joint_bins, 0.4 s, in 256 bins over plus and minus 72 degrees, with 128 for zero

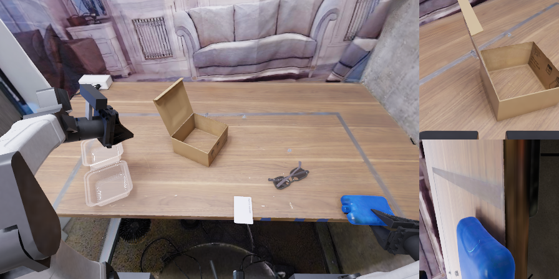R joints -77 99 27 9 -61 34, 207 -436 17, 90 -3 -43, -42 7 -90, 34. L joints 22 90 69 -29 57 44, 390 271 165, 63 -65 -42, -71 -70 1, 0. Camera -62 24 622, 69 1 -72, 1 -100 -1

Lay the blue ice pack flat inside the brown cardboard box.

133 112 143 93 127 121 0 128 128 128 128 128 128 0
